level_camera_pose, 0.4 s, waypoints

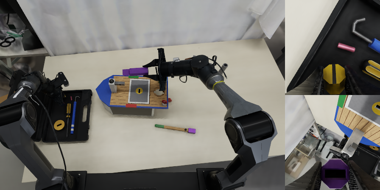R 11 612 414, -83 50 25, 4 51 -86, 32. L -425 820 403, 6 99 14, 60 8 -80, 26. Camera 866, -1 90 45, 100 1 0
R503653353417550525504551414032 L394705351506599514560508420026

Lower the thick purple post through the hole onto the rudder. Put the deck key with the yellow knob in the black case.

R503653353417550525504551414000 L394706350507599513560506420000
